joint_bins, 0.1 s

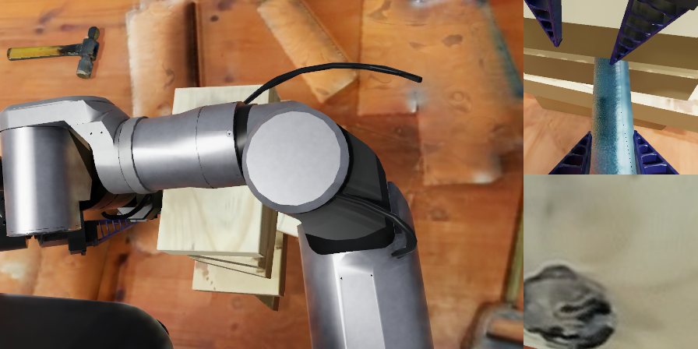R joints -110 -17 73 -87 -82 91 94, 340 100 193, 26 -11 -96, -97 -4 -25, 49. L joints -1 87 -22 -118 -36 -36 2, 302 163 155, 24 -85 -47, -96 -27 -1, 34. Camera 145 -209 891, 27 23 -94, 7 -97 -22

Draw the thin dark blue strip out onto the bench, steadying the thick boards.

128 127 128 127 128 128 128 121 129 128 128 128 128 128 128 0
